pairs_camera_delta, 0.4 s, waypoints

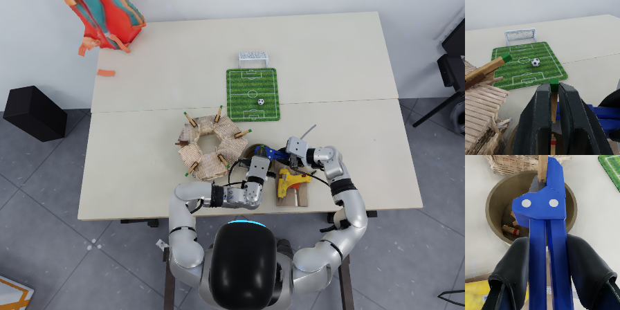R 154 3 970, -78 -1 63, 25 -92 30, 28. L 91 -17 920, 22 -86 46, 97 22 -5, 6. Camera 998, 0 -32 -95

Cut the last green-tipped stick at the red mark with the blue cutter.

R: position x=+0 y=+2 z=-1 rotation rx=-0.3 ry=-0.5 rz=-0.5 grip=-27 | L: position x=+0 y=+0 z=-1 rotation rx=+0.0 ry=+0.0 rz=-0.1 grip=-6
